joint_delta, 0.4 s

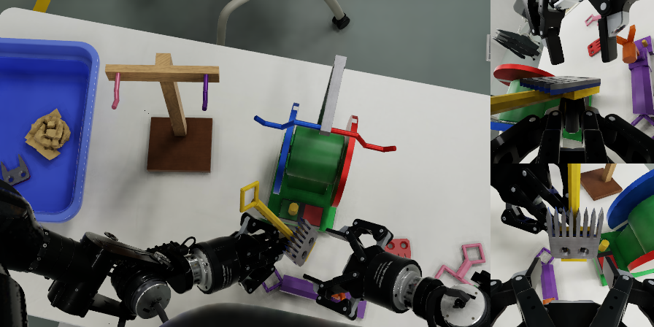R joints 36 -33 9 88 36 -5 -10, 291 -33 135, 23 73 -65, 97 -23 9, 77. L joints -47 20 21 -89 -13 10 -34, 303 20 123, 56 -70 -44, -71 -14 -69, 17. Camera 78 32 1034, 35 9 -93, 25 -97 0

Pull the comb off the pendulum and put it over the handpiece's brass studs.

R501500499500500499502501 L503501501497499502499483
